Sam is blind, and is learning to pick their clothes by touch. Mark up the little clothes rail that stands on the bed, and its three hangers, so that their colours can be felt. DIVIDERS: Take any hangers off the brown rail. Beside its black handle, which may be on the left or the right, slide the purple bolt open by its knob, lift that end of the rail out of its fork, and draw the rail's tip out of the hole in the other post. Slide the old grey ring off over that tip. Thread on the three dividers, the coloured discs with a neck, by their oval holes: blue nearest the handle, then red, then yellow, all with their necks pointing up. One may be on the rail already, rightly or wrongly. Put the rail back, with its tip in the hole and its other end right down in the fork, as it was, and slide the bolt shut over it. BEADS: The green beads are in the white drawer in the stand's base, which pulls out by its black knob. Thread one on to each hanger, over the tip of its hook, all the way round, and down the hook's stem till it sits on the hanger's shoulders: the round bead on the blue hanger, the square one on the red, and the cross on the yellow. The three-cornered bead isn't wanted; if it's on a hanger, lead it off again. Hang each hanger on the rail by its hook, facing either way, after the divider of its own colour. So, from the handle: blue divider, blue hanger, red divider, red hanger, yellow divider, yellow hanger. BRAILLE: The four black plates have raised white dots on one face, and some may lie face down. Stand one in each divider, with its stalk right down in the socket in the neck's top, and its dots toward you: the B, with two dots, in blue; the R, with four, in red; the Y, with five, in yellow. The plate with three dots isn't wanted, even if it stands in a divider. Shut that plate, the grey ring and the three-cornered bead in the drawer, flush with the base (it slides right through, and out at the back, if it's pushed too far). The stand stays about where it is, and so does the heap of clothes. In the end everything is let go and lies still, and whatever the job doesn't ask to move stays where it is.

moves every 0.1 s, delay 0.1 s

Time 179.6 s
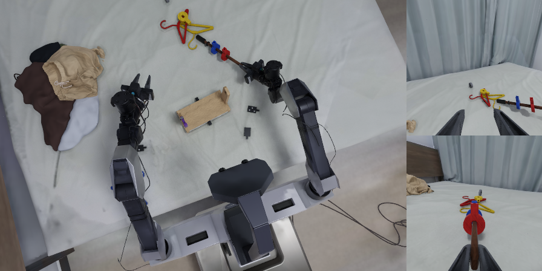C581 R539802379431538562567500575010 L441748345515533593599500484035

R502500502
R502500501
hold
hold
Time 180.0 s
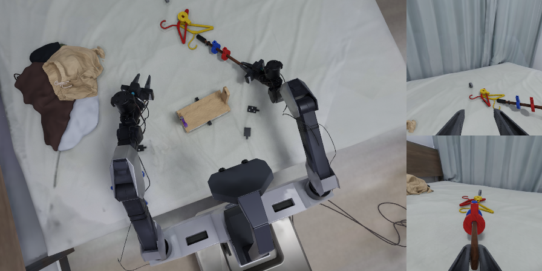C581 R539803379431537562567500575010 L441748345515533593599500484035

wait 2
R498501500500499500506
R497501501
R496502502
R496502502
